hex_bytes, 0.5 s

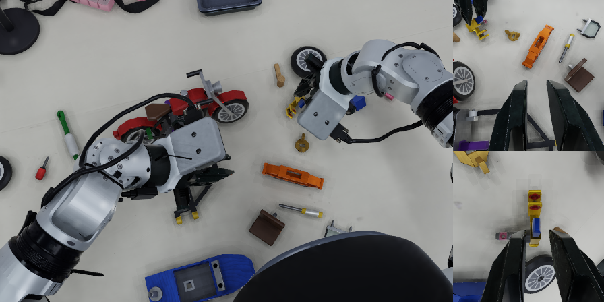R 124 643 328, -39 91 17, -80 -42 42, 19. L -2 563 185, 75 63 21, 24 4 -97, 16. Camera 684, 0 94 34, 100 0 0

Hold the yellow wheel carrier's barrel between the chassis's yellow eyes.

8037F58A6800800800C16800800800800800800CD9
